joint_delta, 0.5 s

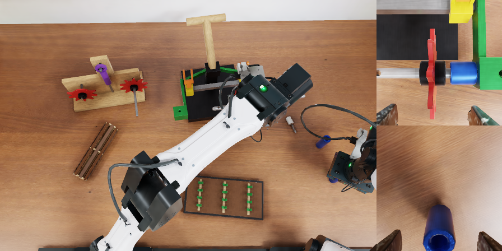R joints -26 78 42 -45 0 1, 214 -349 53, 15 -7 -99, -44 -90 0, 50. L joints -51 126 124 -73 -24 -55, 356 -84 178, 47 6 -88, 11 -99 -1, 48. Camera 25 41 881, 37 2 -93, 0 -100 -2

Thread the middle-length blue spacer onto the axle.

R499513487515498497501 L527294252682575751501
